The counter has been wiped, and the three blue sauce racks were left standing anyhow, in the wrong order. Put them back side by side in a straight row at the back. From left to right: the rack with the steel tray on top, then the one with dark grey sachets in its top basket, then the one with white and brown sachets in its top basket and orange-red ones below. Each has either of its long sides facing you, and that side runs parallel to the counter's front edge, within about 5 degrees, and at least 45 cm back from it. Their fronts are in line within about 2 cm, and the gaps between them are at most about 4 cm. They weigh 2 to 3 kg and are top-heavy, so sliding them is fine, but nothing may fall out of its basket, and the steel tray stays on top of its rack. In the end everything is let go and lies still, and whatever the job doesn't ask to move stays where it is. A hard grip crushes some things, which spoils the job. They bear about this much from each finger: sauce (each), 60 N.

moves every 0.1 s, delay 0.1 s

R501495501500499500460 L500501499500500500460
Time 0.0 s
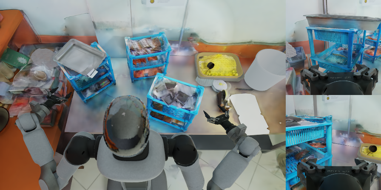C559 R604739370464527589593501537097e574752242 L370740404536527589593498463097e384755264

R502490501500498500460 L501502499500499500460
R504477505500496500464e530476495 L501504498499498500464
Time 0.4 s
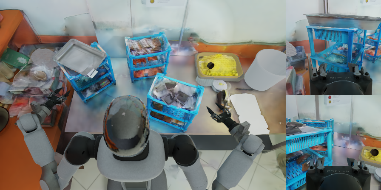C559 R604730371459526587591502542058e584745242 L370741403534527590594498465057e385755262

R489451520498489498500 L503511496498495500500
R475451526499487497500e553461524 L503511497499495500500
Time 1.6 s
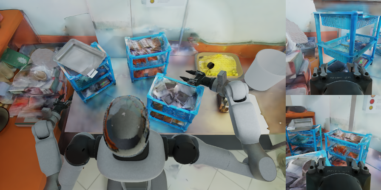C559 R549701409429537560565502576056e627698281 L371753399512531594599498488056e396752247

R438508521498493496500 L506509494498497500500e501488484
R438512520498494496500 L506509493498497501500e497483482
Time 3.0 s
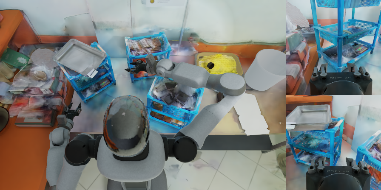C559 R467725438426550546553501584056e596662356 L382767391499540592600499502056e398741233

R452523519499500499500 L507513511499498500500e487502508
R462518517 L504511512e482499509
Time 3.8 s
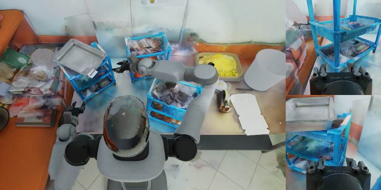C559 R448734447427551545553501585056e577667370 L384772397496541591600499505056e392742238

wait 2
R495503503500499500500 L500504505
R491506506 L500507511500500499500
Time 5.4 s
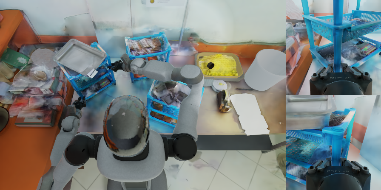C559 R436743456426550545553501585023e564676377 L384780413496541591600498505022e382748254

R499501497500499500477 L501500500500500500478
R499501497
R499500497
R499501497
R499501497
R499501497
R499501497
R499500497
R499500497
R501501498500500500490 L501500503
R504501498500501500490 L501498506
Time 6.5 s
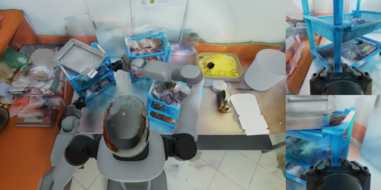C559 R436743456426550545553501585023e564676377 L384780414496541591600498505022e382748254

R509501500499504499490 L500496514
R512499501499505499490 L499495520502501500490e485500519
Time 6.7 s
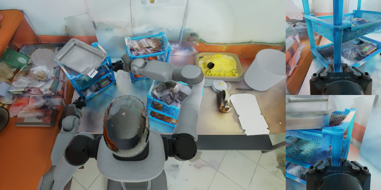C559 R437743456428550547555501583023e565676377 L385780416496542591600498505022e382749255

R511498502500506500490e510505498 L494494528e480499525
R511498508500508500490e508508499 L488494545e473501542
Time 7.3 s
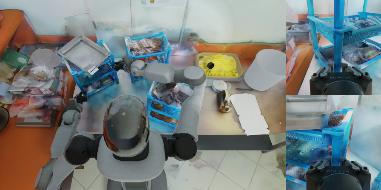C559 R442743460435551557567501575024e567678376 L385778424498541591600497503023e376750266

R491497505500504501490 L463497561502499501490e471496559
R489497506501505501490 L459495565502498502490e473496562
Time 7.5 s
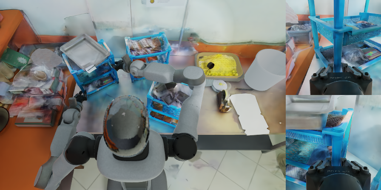C559 R442743462438550560569501572023e566679377 L380778437499540592600497503024e373750274

R487498505501504501490 L473499537
R488498508501504501490 L479500534
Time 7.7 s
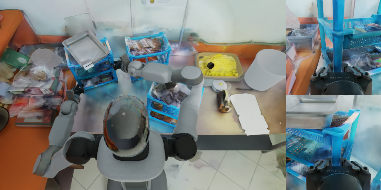C559 R440743463439550562572500570022e563680378 L376777445497539592600498504024e370749285

R488498509501505502490e486510504 L480499533
R487499509501504502490e486511504 L480500533501498500490
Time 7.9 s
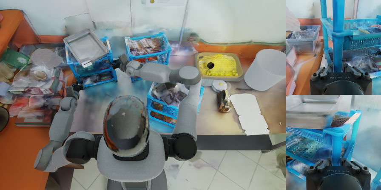C559 R438742466442549565575501566022e560682379 L372777453497539592600498504025e369750293

R486497509500504501490 L480499533
R486496510500504501490 L481497534e495494533
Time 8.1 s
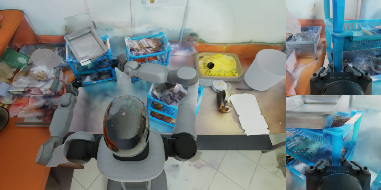C559 R437742469444548567577501563022e557683379 L369777460496539592600498505025e369749300

R486496508501504501490 L482498531e495493531
R489495505 L487497520
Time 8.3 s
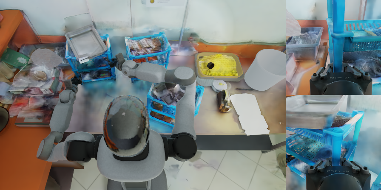C559 R435742471446548569579501561022e555683380 L367777465496539592600498505025e369748305

R489494504501501501490 L489495516501498500490
R490494505501502501490 L490494517
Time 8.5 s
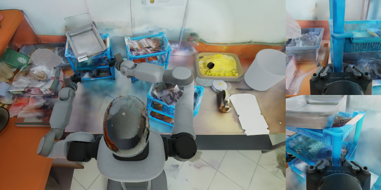C559 R434742471447548570580501561022e553684380 L366777468495539592600498506025e369748307

R490495504 L491493517
R491495503 L492493514e496493513
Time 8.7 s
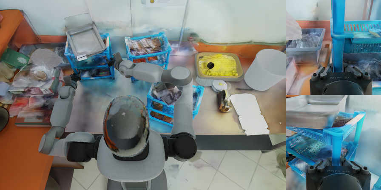C559 R433742473448548571581500559022e551684380 L365777471495539592600498506025e369748310

R492496503501501501490 L493494512e496493510
R492497502 L494495510
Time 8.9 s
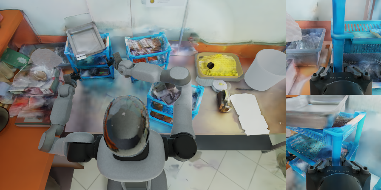C559 R433742473448548571581500558022e550684380 L364777473495539592600498506025e369747312

R493497501 L495495508
R494497501 L496495507
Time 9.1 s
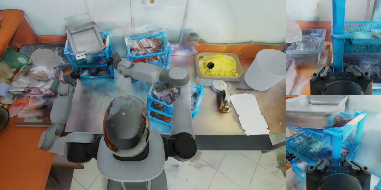C559 R432742474449547572581500558022e549685380 L363777474495539592600498507025e369746314

R494497501500500501490 L496493507
R494498500 L496491507
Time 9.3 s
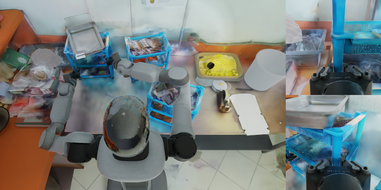C559 R431742474449547572582501558022e549685381 L363777475495539592600498507025e369746315

R494497500501501501490 L497490507
R495497500 L497490506
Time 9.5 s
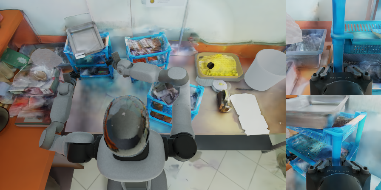C559 R431742475449547572582501557022e548685381 L362777476494540592600498507025e369746316

R496497500 L498490505e496494502
R496496500 L499491504e496495501
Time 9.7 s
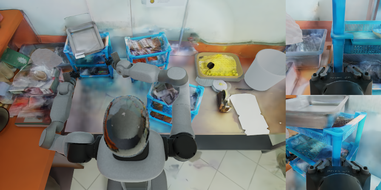C559 R431742475449547573582501557022e548685381 L362777476494540592600498507025e369745316

R496496500 L499491504
R497496499 L499491504
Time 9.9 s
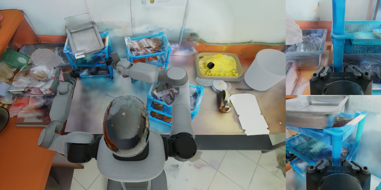C559 R431742475450547573582501557022e548685381 L362777476494540592600498507025e368745316

R500500500 L500500500500500500490
hold
hold
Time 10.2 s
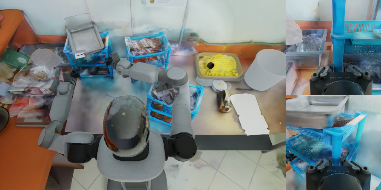C559 R431742475449546573582501557022e548685381 L362777476494540592600498507025e368745316

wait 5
R500500499499501499490 L500499501
R500500499499502500490 L500499502500501500490
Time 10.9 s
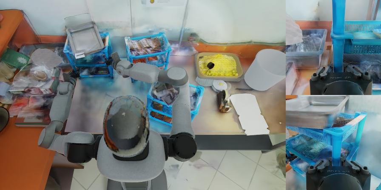C559 R431742475449546573582501557022e548685381 L362777476494540592600498507025e368745316

R499500498500503500490 L499499504500503500490
R498499497500503500490 L499498506500504500490
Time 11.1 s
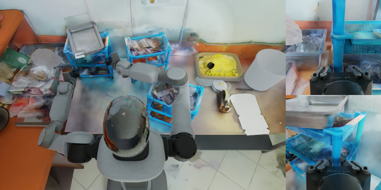C559 R431742475451546574583501555022e547686381 L362777477496540592600498505025e368744317

R498499497500503500490 L498497506
R498499497500503500490 L498497505501502500490
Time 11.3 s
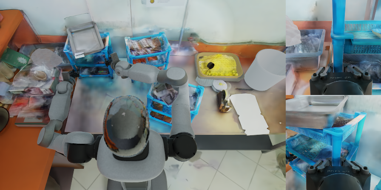C559 R431742474452546575584501554022e547686381 L362777478498540591600498503025e368743318

R498499496500503500490 L498497506501503500490e495492505
R498499497 L498497505e495492504
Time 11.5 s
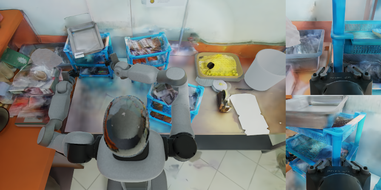C559 R431742474454546576586501552022e546686381 L362777479500540592600498501025e367742319

R498499498 L498498503
R498499498 L498497502
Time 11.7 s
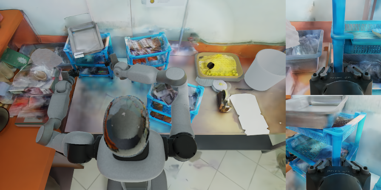C559 R431742474454546576586501551022e546686381 L362777479501540592600498500025e367741319

R498499499 L498497501
R498499499 L498497501
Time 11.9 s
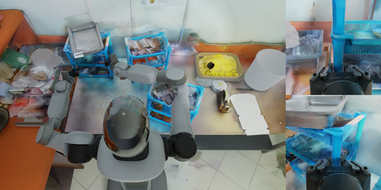C559 R431742474454546576586501551022e546686381 L362777479501540592600498500025e367741319

R500500500 L500500500
hold
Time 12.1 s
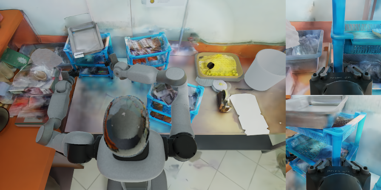C559 R431742474454546576586501551022e546686381 L362777479501540592600498500025e367741319

hold
hold
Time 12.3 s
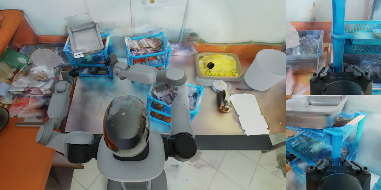C559 R431742474454546576586501551022e546686381 L362777479501540592600498500025e367741319

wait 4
R500500500500500500518 L500500500499500500515
R500500500500500500518 L500500500499500500515
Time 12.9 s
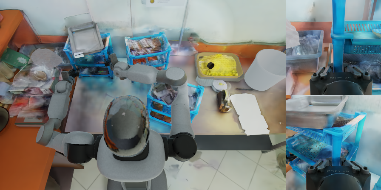C559 R430742474454546576586501551023e546686381 L362777479500540592600498500026e367741319

R500500500500500500516 L500500500500500500514
R504502502500501499505 L498505498499500500505
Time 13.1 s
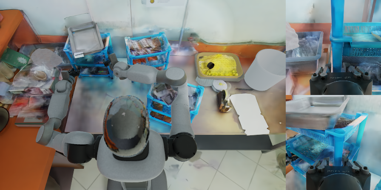C559 R429742473453546575585501552038e546686381 L362775480501539592600498500038e367741319

R504502502 L498505498
R503502502 L499503499
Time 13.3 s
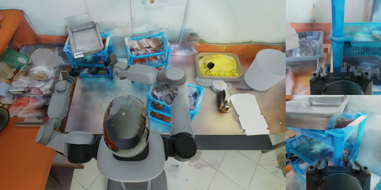C559 R430742473454546576586501552039e546686381 L362776480501540592600498500039e367741319

R502502501
R504499497 L500499495
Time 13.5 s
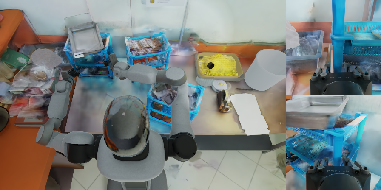C559 R430742473454546576586501552039e546686381 L362776479501540592600498500039e366741319

R506496493 L500496490
R511488483 L501491478
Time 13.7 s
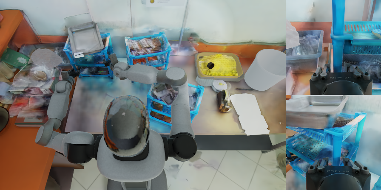C559 R432742472455547576586500551039e548685381 L362776477501540592600498500039e365741317

R515483474 L502486469
R523476465 L508480461
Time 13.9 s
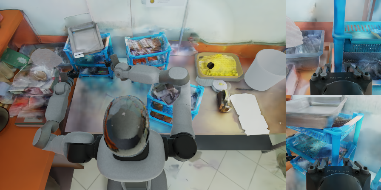C559 R435738468455547576586500551039e552683380 L361774471500540592600498501039e362739311

R530473459 L514476457500502501500
R539470461499500501500 L525474460501504501500
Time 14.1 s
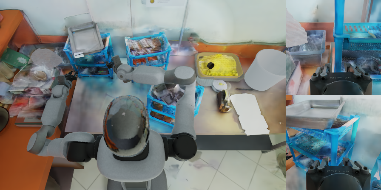C559 R443732458456547576586501550039e563679377 L363768460501540591600498500039e358735300

R543471463 L532474465501505500500
R550473471500501500505 L542475473501506500500
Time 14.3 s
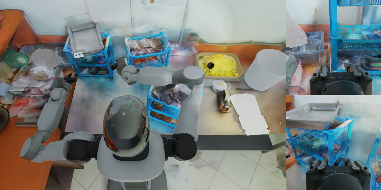C559 R450728453456547576587501550039e571676375 L367765454503540592600498498039e356733295

R553475476499501499505 L547474479502506501500e492484482
R557479485499502499508 L555476485502507500508e493486491
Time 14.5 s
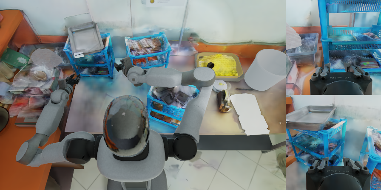C559 R464722447457549576588501548043e584672368 L378759449507539592600498493040e354729291

R559480491499502499505 L559477490502509500508
R561487496498503499507 L562479494502509500510
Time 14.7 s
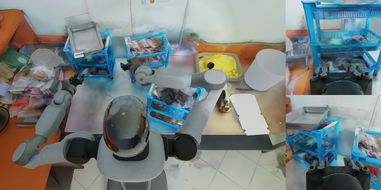C559 R476719445459550576588501547047e593671361 L390755447513538592599498487047e354728291

R563489502499504500505 L563480496502509500506
R564495505498504499508 L566480496503510499508
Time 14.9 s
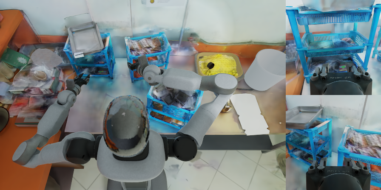C559 R486717445461551577589501545050e600670356 L399752446517537591598499482050e354729292

R564498507498504499506 L565481496503510499505e499499516
R564500510498505499500 L564484495502510499500e499499519
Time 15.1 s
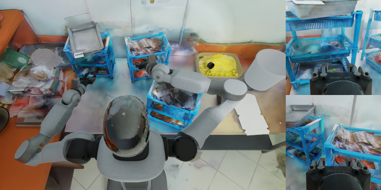C559 R498717446463552577590501543054e607671348 L412749445523536590597498476055e354729295

R564505511498505499500 L563483495502510500500
R563508513498505499500 L564485494502509499500
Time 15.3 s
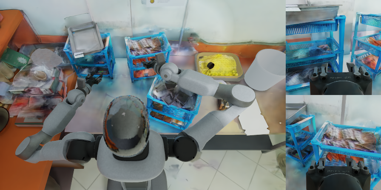C559 R511718447465554577591501540055e613673340 L425746443530535589595498469055e355731299

R564511514497506499500 L564485494503509499500
R562516517497505499500e515500474 L564487496503510499500e509509528
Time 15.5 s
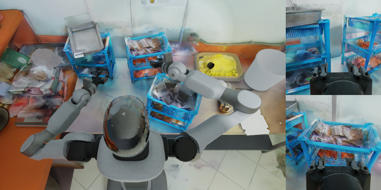C559 R524720449469556577593501537055e617674334 L437743442536533587593498463055e358734304

R561519520497505499500e511498479 L564488498503510499500e510508532
R553523525497506498500 L559492504502508499500
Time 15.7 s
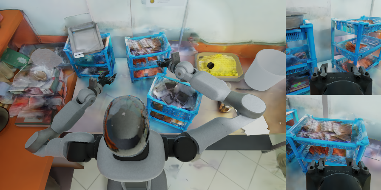C559 R535724452471558576594501535055e620674330 L450741441542531585590498457055e361737310

R544524527498505499500 L555496509501507500500
R527524524499503499500 L540499515501504500500e516506535
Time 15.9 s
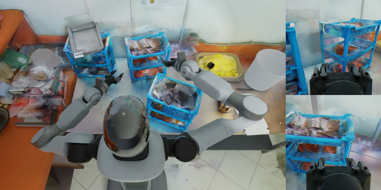C559 R544728457474559577595501532055e620675329 L462740442547530583588498452055e365740317

R518522523 L529501518501502500500e510498531
R506514516e493493511 L517503515
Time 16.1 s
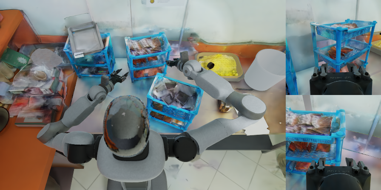C559 R548734462475559577595501530055e619675331 L470740446548530582587498450055e368741324

R505509511499501500500e494491508 L510502510500501500500
R502503505 L503501506e498493507
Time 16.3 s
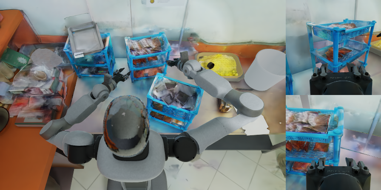C559 R549735463475560576595501530055e618674332 L471741447549530582586498450055e369740326

R501500502 L501500503e496492504
hold
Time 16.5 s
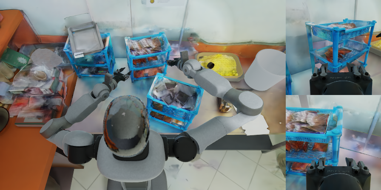C559 R549735464476560576595501530055e618673333 L471741448549530582586498449055e369740327

hold
hold
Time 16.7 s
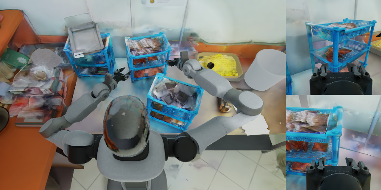C559 R549735464476560576595501530055e618673333 L471741448549530582586498450055e369739328

R498502504 L501500504
R497504508 L503502507
R494510514 L507504514
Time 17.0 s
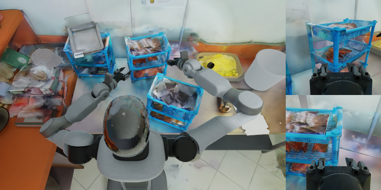C559 R549735465476559577595501530055e617673334 L472741449548530582586498450055e370740329

R493515519 L509506520501500500500e505495518
R492518520 L510507524e506493521
